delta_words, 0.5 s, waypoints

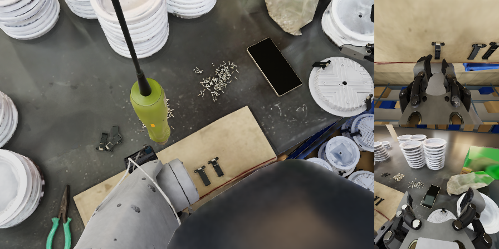R 347 552 375, -75 23 62, 63 -1 77, 121. L -38 742 31, 0 100 0, 87 0 49, 21. Camera 791, 0 96 28, 100 0 0

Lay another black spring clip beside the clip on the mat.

L left 105 up 4 away 18 cw 19 close 1
